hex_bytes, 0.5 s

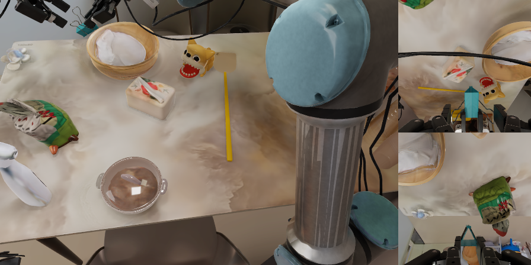R -249 441 660, -71 69 -12, 16 -1 -99, 25. L -308 426 649, 69 71 11, -15 0 99, 62. Camera 748, 6 81 58, 100 -8 0

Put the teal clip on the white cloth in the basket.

800800800800800800FF48047FC7FA7FA7FF7F1AFD
